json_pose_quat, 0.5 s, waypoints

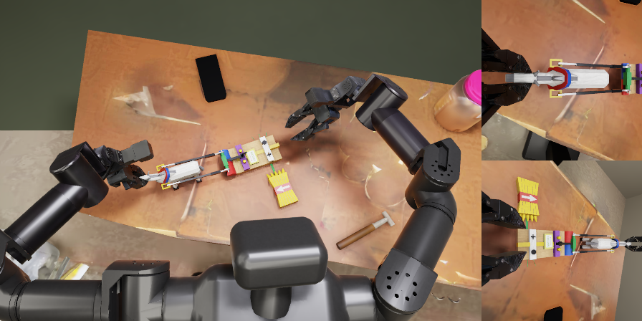R 502 -121 163, -21 61 -77, 95 32 0, 39. L 357 350 134, 8 -25 -96, -95 -31 0, 15. Camera 13 58 1315, 32 -1 -95, -1 -100 1
{"right": {"position": [0.502, -0.121, 0.163], "rotation": [0.277, -0.549, -0.763, -0.198], "gripper": 0.039}, "left": {"position": [0.357, 0.350, 0.134], "rotation": [0.080, 0.801, -0.583, 0.108], "gripper": 0.015}}

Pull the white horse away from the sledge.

{"right": {"gripper": 0.040}, "left": {"position": [0.343, 0.394, 0.134], "rotation": [0.076, 0.804, -0.581, 0.104], "gripper": 0.000}}
